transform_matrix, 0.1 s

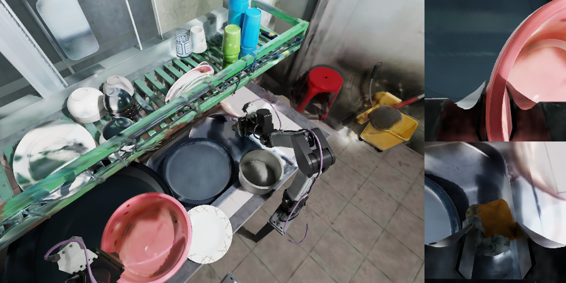R 417 -395 73, 88 -17 -45, -22 -97 -6, 48. L 313 350 278, 71 -24 -66, -12 -97 22, 19. Camera 72 188 966, 37 -39 -84, -73 -68 0
right matrix: 0.429 -0.216 0.877 0.417 -0.152 -0.974 -0.166 -0.395 0.891 -0.063 -0.451 0.073; gripper: 0.048
left matrix: 0.695 -0.117 0.710 0.313 0.079 -0.968 -0.237 0.350 0.715 0.221 -0.663 0.278; gripper: 0.019

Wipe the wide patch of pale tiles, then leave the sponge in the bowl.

right matrix: 0.360 -0.146 0.921 0.410 -0.062 -0.989 -0.132 -0.372 0.931 -0.010 -0.366 0.106; gripper: 0.042
left matrix: 0.701 -0.200 0.684 0.302 0.031 -0.950 -0.310 0.326 0.712 0.238 -0.660 0.276; gripper: 0.000
